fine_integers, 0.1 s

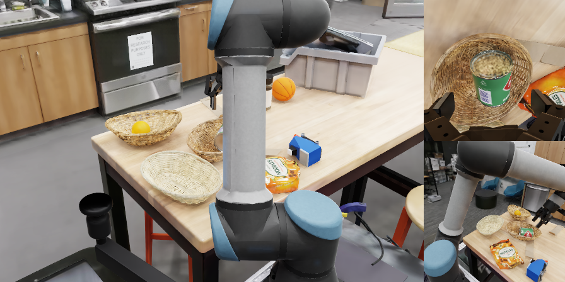R 460 -249 114, -34 39 -85, -89 -43 16, 85. Camera -331 629 701, 60 -61 -51, -71 -70 0
45967,-24866,11368,-24179,15854,7823,8484

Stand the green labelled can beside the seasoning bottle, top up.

45124,-24006,9471,-24172,15851,7842,7700
